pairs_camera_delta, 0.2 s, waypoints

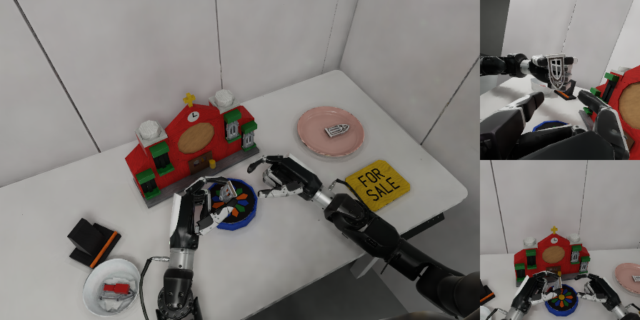R 38 49 770, -89 27 -37, -39 -87 30, 45, tips -10 117 178, -8 184 179, -9 118 108, -35 125 113, -59 129 105. L -24 66 711, 91 -39 13, -42 -88 23, 31, tips 8 123 181, 8 176 179, 12 122 112, 39 125 116, 64 129 106. Camera 789, 0 -60 -80

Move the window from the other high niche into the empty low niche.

R: position x=+25 y=-19 z=+25 rotation rx=+3.0 ry=+6.1 rz=-2.9 grip=+7 thumb thumb_x=+0 thumb_y=+1 thumb_z=+0 index index_x=+0 index_y=-1 index_z=+0 | L: position x=-8 y=+3 z=+8 rotation rx=+0.6 ry=-6.0 rz=+3.9 grip=-21 thumb thumb_x=+0 thumb_y=+0 thumb_z=+0 index index_x=+0 index_y=+0 index_z=+0
